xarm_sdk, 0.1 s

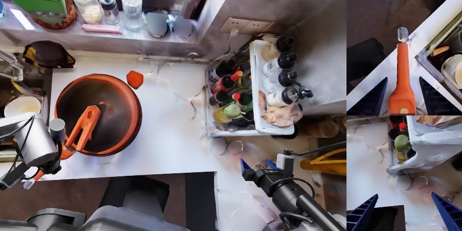R 336 -314 299, 53 16 -83, 27 -96 -2, 103. L 83 398 163, -44 20 -88, 40 92 0, 63. Camera 272 107 910, 19 -13 -97, 32 -93 18
right.set_servo_cartesian([335.7, -313.6, 299.2, -178.7, -33.4, 15.0])
right.set_gripper_position(850)
left.set_servo_cartesian([83.4, 397.5, 162.5, 179.9, -28.9, 156.3])
left.set_gripper_position(517)

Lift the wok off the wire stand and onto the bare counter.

left.set_servo_cartesian([78.5, 399.1, 154.0, 179.9, -28.9, 156.4])
left.set_gripper_position(513)
